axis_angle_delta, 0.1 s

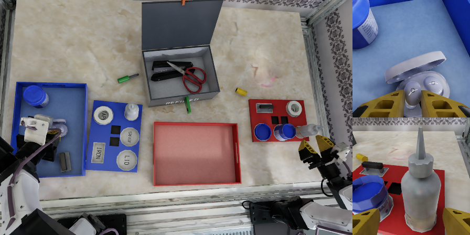R 232 -439 68, 94 25 -22, 24 -97 -5, 59. L 290 425 38, 66 -24 -71, -28 -96 6, 14. Camera 153 202 860, 20 -19 -96, -5 -98 19

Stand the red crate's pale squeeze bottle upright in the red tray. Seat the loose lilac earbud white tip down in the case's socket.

right position: 0.2 -0.7 1.1; rotation: -0.89 -0.44 0.16 3.3; gripper: 6.0
left gripper: 0.0
